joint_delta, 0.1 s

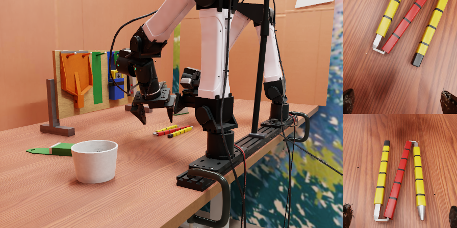R joints 8 101 45 -20 -58 -76, 274 -70 57, 1 86 -51, 100 -1 1, 92. L joints -12 89 51 -43 23 54, 263 126 65, 5 -42 -91, -92 -37 12, 77. Camera -320 965 277, 53 -83 -19, -84 -54 0

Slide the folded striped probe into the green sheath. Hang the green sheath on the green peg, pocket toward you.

R470521492496461464501 L562485540450449380501
